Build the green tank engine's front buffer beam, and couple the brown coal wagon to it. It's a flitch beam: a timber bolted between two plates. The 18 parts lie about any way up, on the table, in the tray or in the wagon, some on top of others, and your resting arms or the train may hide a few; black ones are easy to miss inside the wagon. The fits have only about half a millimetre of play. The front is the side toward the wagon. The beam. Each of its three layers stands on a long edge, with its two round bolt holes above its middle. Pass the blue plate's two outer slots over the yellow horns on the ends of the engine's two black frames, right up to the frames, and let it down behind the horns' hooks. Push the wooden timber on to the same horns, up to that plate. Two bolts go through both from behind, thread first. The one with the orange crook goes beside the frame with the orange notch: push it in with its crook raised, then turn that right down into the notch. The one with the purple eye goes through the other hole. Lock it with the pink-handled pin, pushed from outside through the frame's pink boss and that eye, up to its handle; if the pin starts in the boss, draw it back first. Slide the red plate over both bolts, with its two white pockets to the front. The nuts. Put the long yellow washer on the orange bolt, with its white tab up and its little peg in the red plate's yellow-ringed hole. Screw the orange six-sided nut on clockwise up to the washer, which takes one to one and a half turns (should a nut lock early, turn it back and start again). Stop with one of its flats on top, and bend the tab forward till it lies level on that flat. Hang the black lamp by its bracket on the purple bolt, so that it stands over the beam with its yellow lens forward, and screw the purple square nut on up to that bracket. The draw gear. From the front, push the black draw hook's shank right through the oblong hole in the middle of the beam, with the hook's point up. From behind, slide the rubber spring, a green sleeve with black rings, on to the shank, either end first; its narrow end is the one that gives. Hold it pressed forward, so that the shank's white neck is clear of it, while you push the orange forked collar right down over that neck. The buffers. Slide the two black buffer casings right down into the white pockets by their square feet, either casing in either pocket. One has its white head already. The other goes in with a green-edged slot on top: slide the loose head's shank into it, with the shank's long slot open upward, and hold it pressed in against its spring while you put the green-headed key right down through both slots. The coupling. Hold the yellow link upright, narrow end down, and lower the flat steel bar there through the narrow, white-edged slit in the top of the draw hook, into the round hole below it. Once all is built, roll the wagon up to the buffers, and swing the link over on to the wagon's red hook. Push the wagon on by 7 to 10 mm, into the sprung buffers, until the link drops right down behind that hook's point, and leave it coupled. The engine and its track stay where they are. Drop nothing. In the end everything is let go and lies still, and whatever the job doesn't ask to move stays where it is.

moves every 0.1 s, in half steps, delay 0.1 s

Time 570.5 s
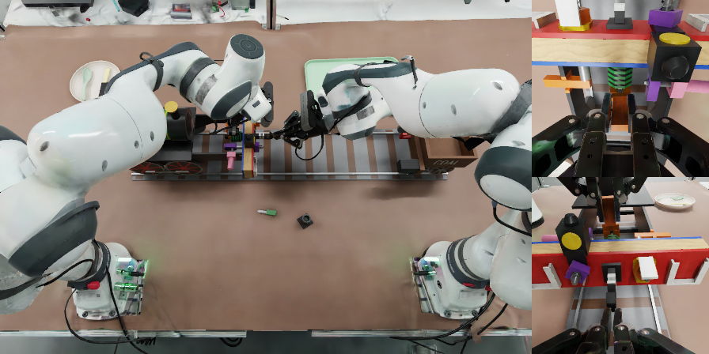C569 R505728375418557501500499600004e600604307 L472716374479598503501504400017e418603284

R498492492 L502536504496504500490
R498492492 L502534504
R498492492 L502536504
R498492492 L502538506
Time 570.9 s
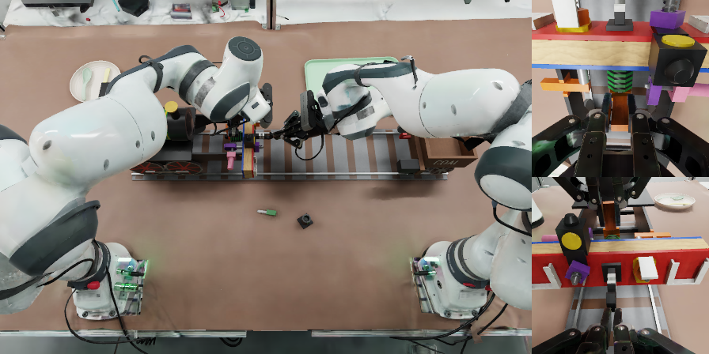C569 R505728375418557501500499600004e600604307 L472718374481598503501503400017e418603285

R498492492 L502536506
R498492492 L502532506
R498492492 L502526506
R498492492 L502524504
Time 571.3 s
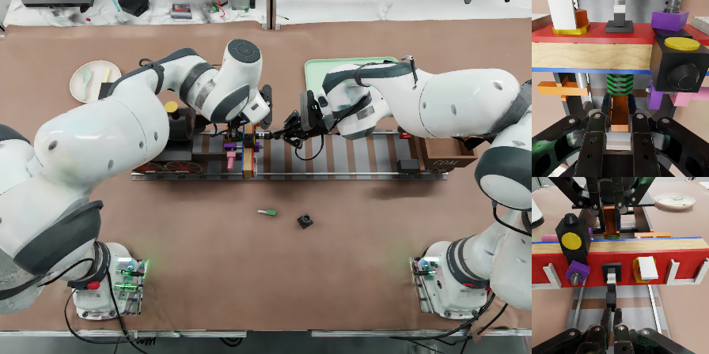C569 R505728375418557501500499600004e600604307 L472719374481598503501503400017e418603285

R498492492 L502522504
R498492492 L502522504
R498492492 L502522504
R498492492 L502522504
R498492492 L502522504
R498492492 L502510502498502502490
R498492492 L502498500500500500490
R498492492 L502498500500500500522
R498492492 L502498500500500500522
R498492492 L502500500500500500522
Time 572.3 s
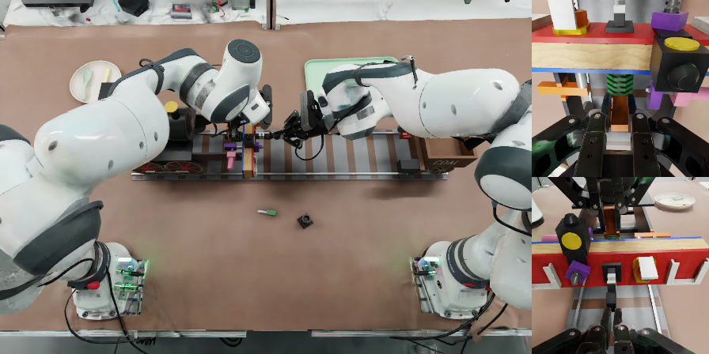C569 R505728375418557501500499600004e600604307 L472719374481598503501503400022e419603285

R498492494 L498500504502500500513
R498492494 L492500510
R498492494 L488500514
R498492494 L486498516
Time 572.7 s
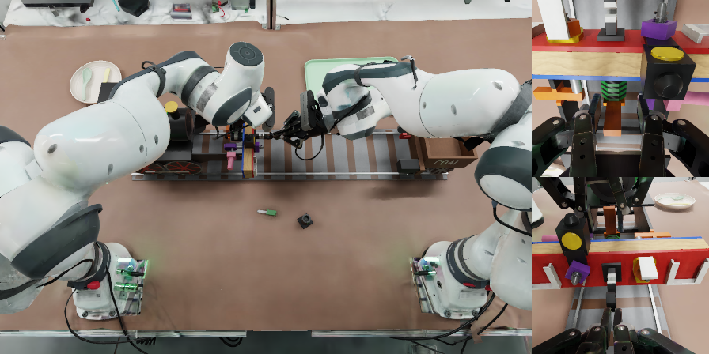C569 R505728375418557501500499600004e600604307 L474719372482598503500503400039e418603284

R498492494 L488498516
R498492494 L490498514
R498492494 L492500512
R498492492 L492500510
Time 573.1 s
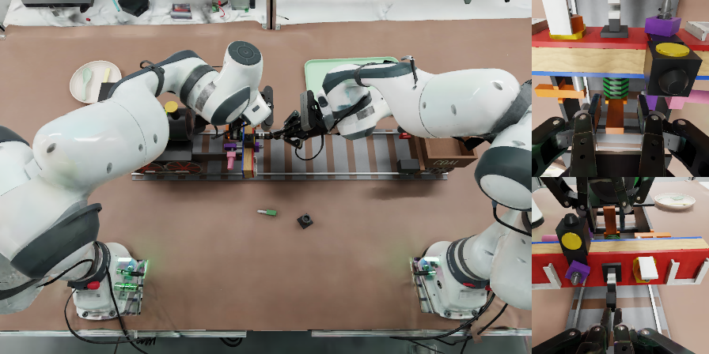C569 R505728375418557501500499600004e600604307 L473719372482598503501504400039e418603284

R498492494 L492500510
R498492494 L496478510
R498492494 L500456510
R498492494 L496430514502496502500
R498492494 L488410520502490504500
R498492494 L458398540506476506500
R498492494 L429396555510464508500
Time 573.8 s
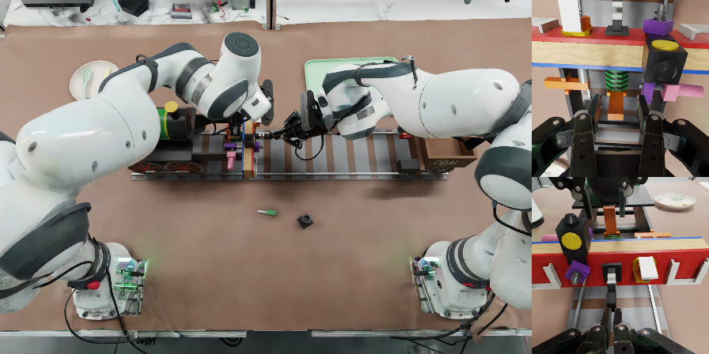C569 R505728375418557501500499600004e600604307 L474712373484599503505504400039e415601284

R498492494 L405398565512454508500
R498492494 L393400565512448506500
R498492494 L391398559512446506531
R498492494 L392398553512444504531
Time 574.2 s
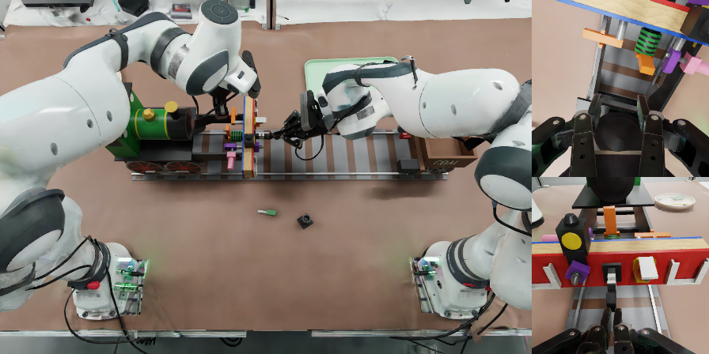C569 R505728375418557501500499600004e600604307 L462699381483598504528509404039e407597284

R516482492 L392398545512444502530
R536472492 L390396541512442500517
R564460503494502498496 L388398533512442500505
R592450511488508494514 L384398529512442500500
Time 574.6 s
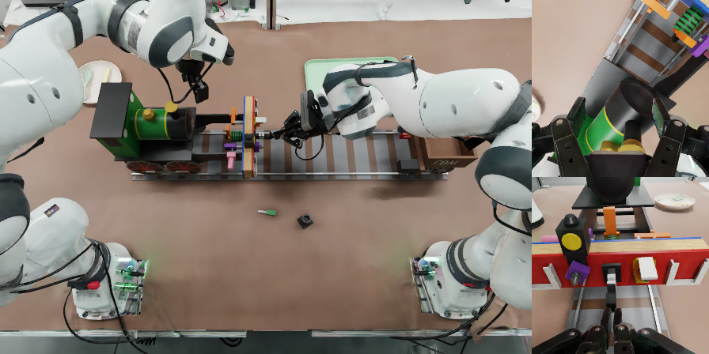C569 R505728375418557501500499600004e600604307 L448688387484599503553512416070e398594285

R620446535476520484500 L386396521512440500500
R636446551466528478500 L382388517514438500500
R641454565460534474493 L378382507514436502500
R639462571460538472486 L378378499514436500500
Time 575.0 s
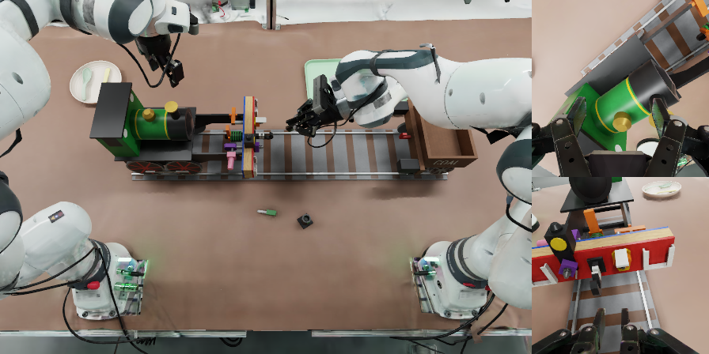C569 R515722381421562500507509599018e607601306 L432678392488599500576509436070e396593281

R637472575460540472538 L380382491512436498500
R631480577462542472540 L382388485510436496500
R625484583464542472540 L386398479508438496500
R621486585466540474540 L388406475506440494500
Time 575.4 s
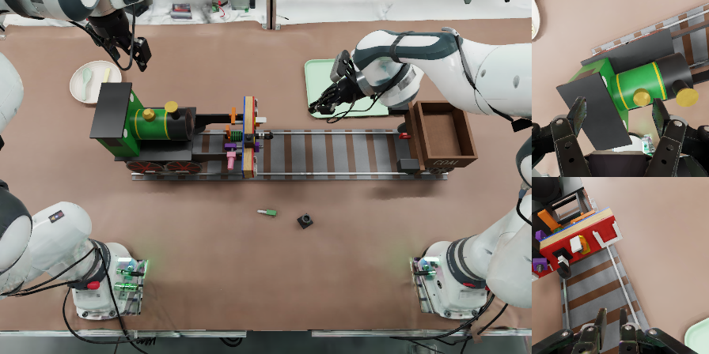C569 R536717395432574501532528591021e614598306 L411664392493600499594506468070e398593274

R621488587468540474529 L394416473504442494500
R621494591468540474517 L396422471502444492500
R621506595470540474506 L428438477502460496500
R621514599470542472500 L458450484502478500500
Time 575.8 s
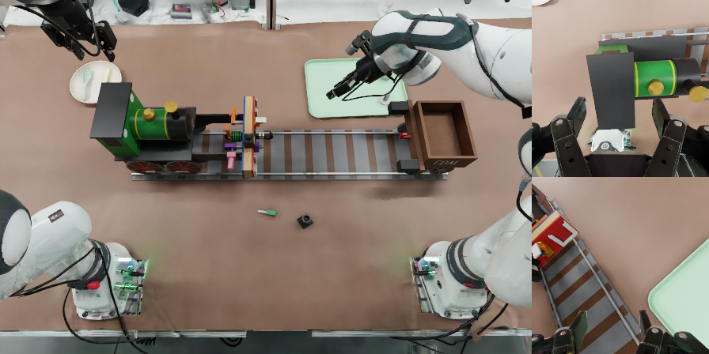C569 R552714408441581501553537576056e616598309 L396657389500600497600499496070e398594271

R621524601472542470500 L486460488504490506500
R619530603472542470500 L498464490504494508500
R619534603474542470500 L500464490504496508500
R621536603476544468500 L500464490504498508500
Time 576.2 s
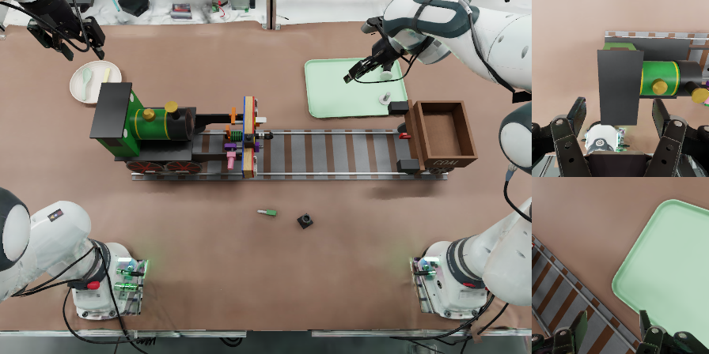C569 R568715421451587501572540557056e614602315 L392655389502600497600498502070e398594271

R623540603478544466500 L500466490504498506500
R623540603478546466500 L500466490504498506500
R623544601480546466500e475572580 L498466490504498508500
R625548603482548466500e481580584 L498466490504498508500
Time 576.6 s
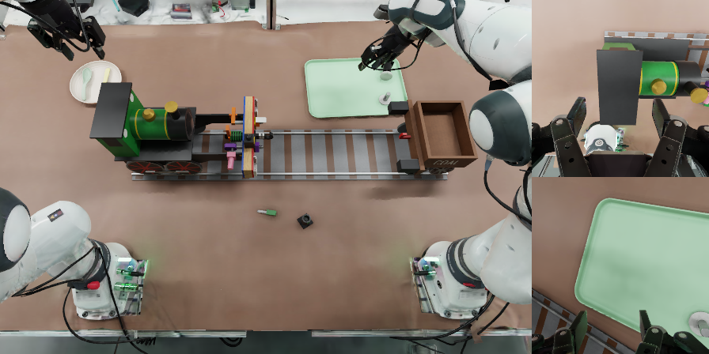C569 R584719435463593501588535533056e610610324 L392655389503600497600497502070e398594271

R623556601484550466500 L498466490502498508500
R621560599484550466500 L498466490502498508500
R617568593486550466500 L496466490504498508500
R613572591488548464500 L496466492504498508500
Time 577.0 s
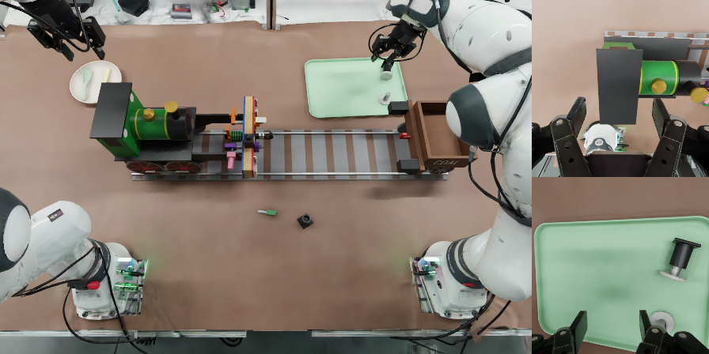C569 R597726447473596501596526510056e608619334 L392655388503600497600497502070e398594271

R601576581490544466500 L496466492504498508500
R591576571492538468500 L496466492504498508500
R566574551494526476500 L496466492504498508500
R548568532496514480500 L496466492504498508500
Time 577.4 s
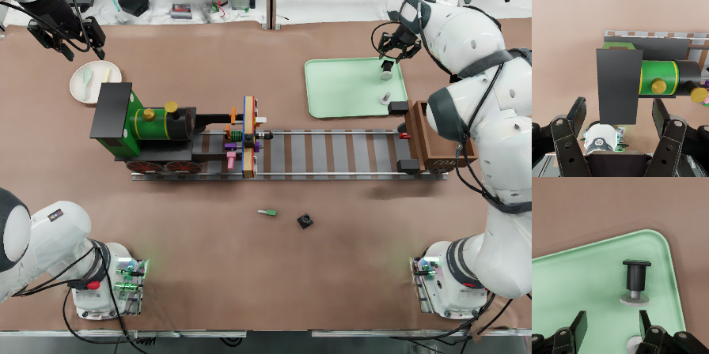C569 R610738457485599500598515485056e608633344 L392655388503600497600497502070e398594271

R532542518498506486500 L496468492504498508500
R522516512500504490500 L496476496502498506500
R520496512502502492500 L496488498
R520484512502502494500 L496496502
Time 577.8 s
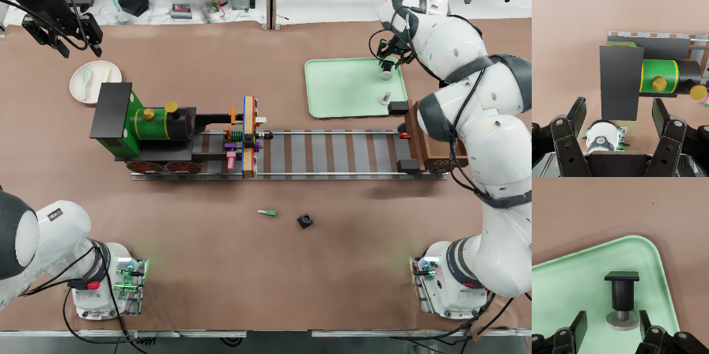C569 R613748460491600498597508479056e607642349 L393651387500600499600500503070e401595269

R520484510502502494500 L496500504
R522486508502502494500 L496500504
R524488506502502494500 L498500504
R524488506502502494500 L498500504
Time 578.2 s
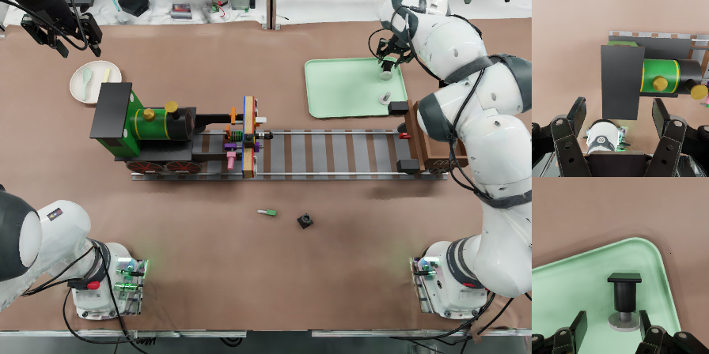C569 R613748461491600498597509479056e607642349 L392651387499600499600501504070e401595269

R524488506502502494500 L500500504
R524488506502502494500
R524488506502502494500
R520490504
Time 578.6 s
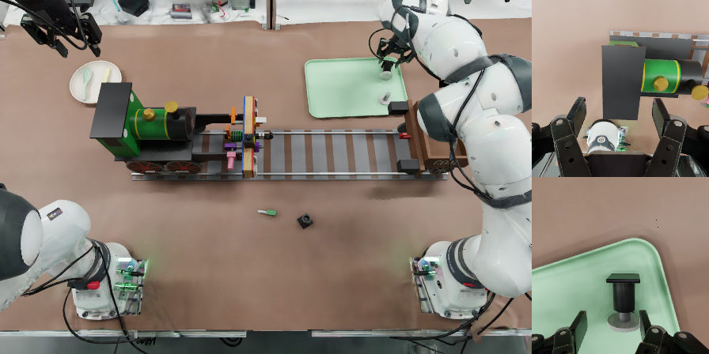C569 R613747461491600499597508479056e607642349 L392651387499600499600501504070e402595269

R514492502
R506496500
hold
hold
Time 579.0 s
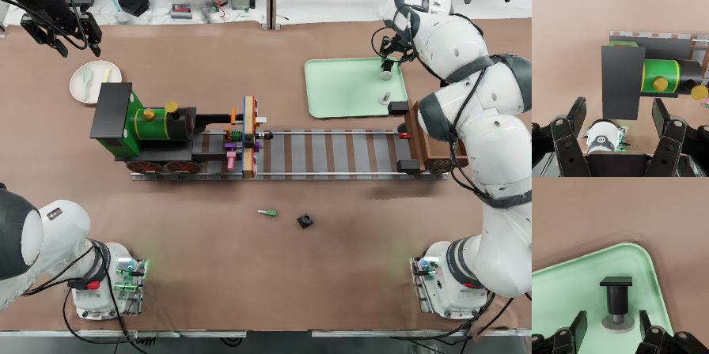C569 R615746462492600499597507478056e607642349 L392651387499600499600501504070e402595269

hold
R502516498498500496500
R504530498
R504540498496500496500
R504546500
R500538502
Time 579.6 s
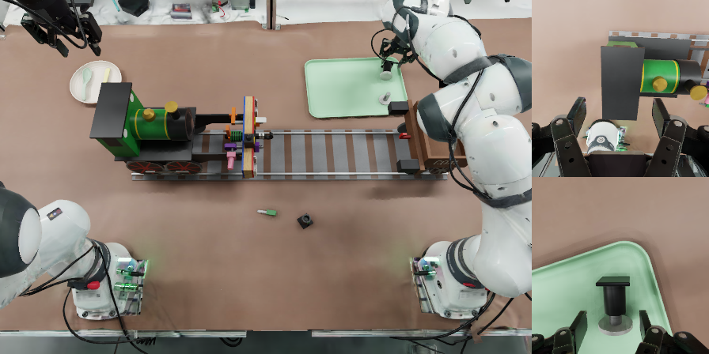C569 R616748461493600498597507478056e607642349 L392651388499600498600501504070e401595270

R500534506
R498528508
R498526508
R498526508
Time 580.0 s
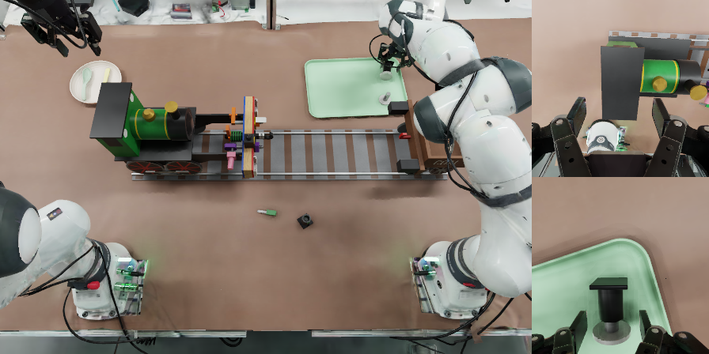C569 R616753460495600497597504478056e607645350 L392651388499600498600501504070e401595270

R498526508
R498524508
R498520508
R496514510
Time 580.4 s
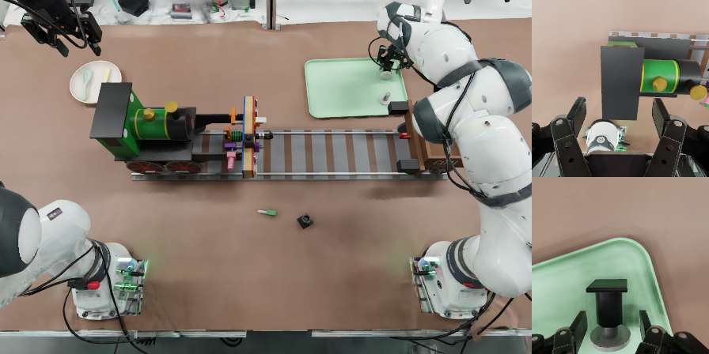C569 R616755460495600497597504478056e607646350 L392651388499600498600501504070e401595270

R496510510
R496508510
R496508508
R496510508
R498508508
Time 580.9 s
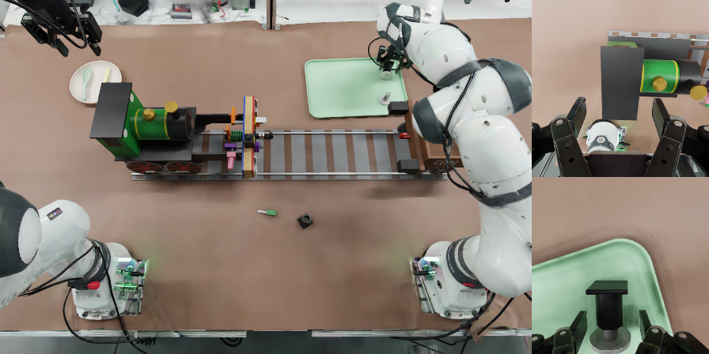C569 R616756460495600497597504478056e607647351 L392651388499600498600501504070e401595270

R498508506
R496506506
R496506506
R496506506
R496506506
R496508506
R496508504
R498506504
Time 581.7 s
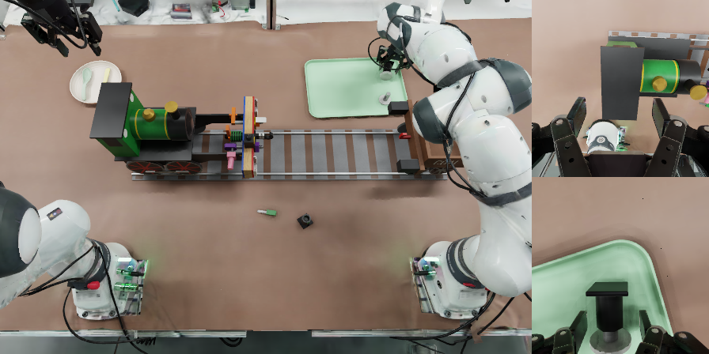C569 R616756461495600497597504478056e607647351 L392651388499600498600501503070e401595270

R498506504
R496504504
R496504504
R496504504
R496504504
R498504504
R498502504
hold
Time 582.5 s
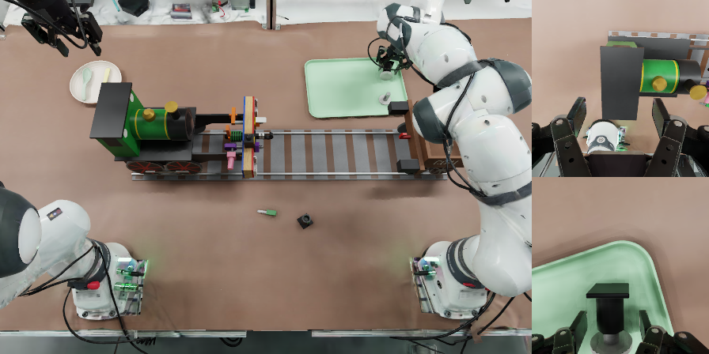C569 R616757461495600497597505478056e607648351 L392651388499600498600501503070e401595270

hold
hold
hold
hold
hold
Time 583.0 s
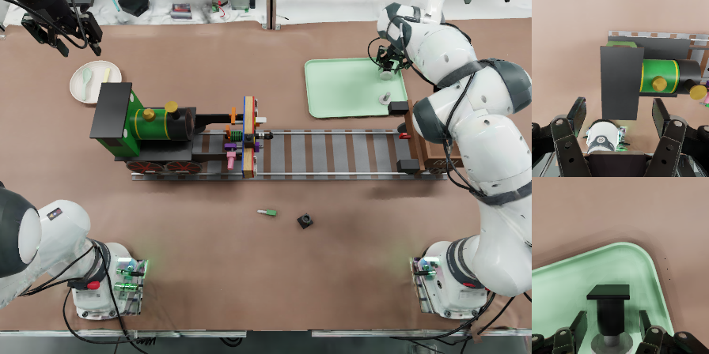C569 R616757461494600498597505478056e607648351 L392651388499600498600501503070e401595270

hold
hold
R500500498498500500460
R500500498498500500460
R500500498498500500460
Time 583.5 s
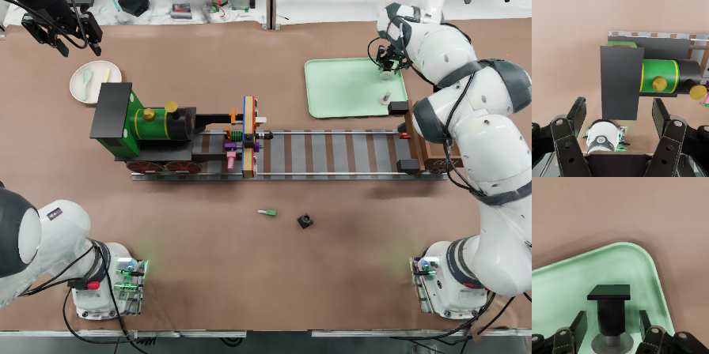C569 R616757461494600498597505478049e607648351 L392651388499600498600501503070e401595270

R500500498498500500460
R500500498498500500472
R500500496498500500472
R500500496498500500472
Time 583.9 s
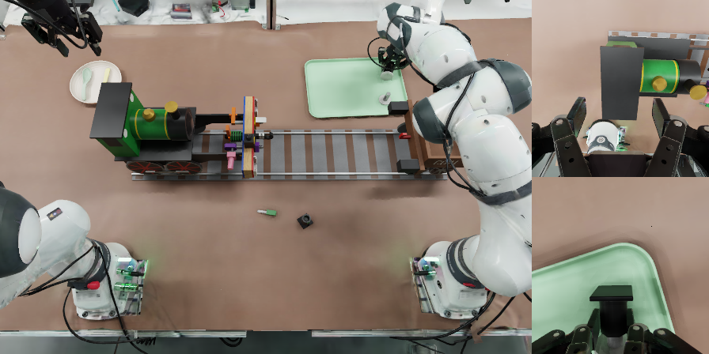C569 R616757462494600498597505478028e608648351 L392651388499600498600501503070e401595270

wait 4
R500480496
R500460496
R502440498
R504424498
